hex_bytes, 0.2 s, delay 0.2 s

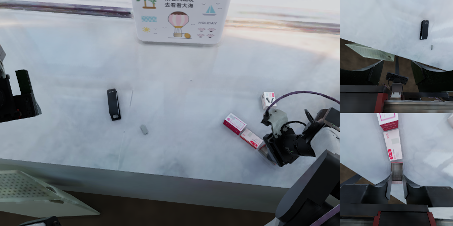R 332 740 247, -27 89 36, 81 1 59, 33. L -361 503 269, -11 83 54, 98 0 20, 86. Camera 770, 0 88 47, 100 0 0

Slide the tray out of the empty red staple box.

802804801800800800A57800800800800800800002
